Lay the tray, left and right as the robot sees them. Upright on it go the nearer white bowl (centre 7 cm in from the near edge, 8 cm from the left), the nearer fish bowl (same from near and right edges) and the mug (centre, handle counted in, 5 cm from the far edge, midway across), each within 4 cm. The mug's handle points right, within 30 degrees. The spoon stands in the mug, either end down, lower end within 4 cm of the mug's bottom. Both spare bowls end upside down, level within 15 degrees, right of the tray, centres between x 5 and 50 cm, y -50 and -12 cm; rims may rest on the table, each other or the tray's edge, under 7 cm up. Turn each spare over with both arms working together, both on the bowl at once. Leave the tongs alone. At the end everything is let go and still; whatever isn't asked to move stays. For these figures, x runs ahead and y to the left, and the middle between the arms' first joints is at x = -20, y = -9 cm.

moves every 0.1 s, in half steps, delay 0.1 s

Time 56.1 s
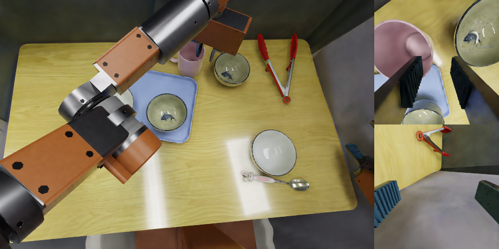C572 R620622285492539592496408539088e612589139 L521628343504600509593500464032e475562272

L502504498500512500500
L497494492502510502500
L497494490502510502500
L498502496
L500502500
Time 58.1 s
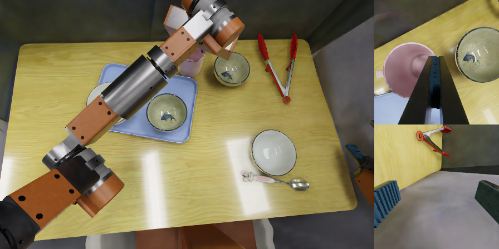C572 R620622285492539592496408539088e612589139 L520627347518590539592499461000e460586260

L500500498502500500532
L500500500500500500524
L500498500500500500512
hold
hold
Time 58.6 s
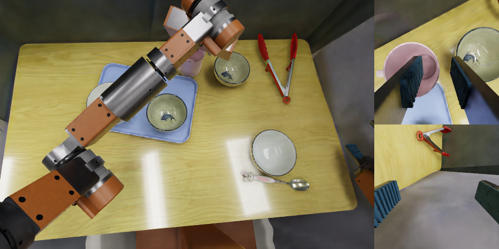C572 R620622285492539592496408539088e612589139 L520627347518590540592499461032e460586260

hold
L502508500
L502514500
L502526502
L502540502
L500542498
L500538498
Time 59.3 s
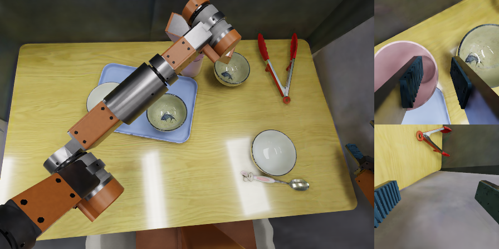C572 R620622285492539592496408539088e612589139 L521633347518589541592499460032e460587258

L500526498
L498514500
L500508500500500500468
L500502500500500500468
L500500500500500500479
